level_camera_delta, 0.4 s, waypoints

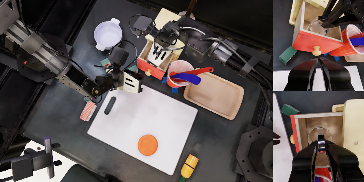R 74 614 284, -19 97 12, 52 -1 86, 11. L 18 632 208, 67 59 44, 74 -50 -45, 2. Camera 717, 0 97 23, 100 0 0

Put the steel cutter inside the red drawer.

R500509501501500502489 L501499500500500501501
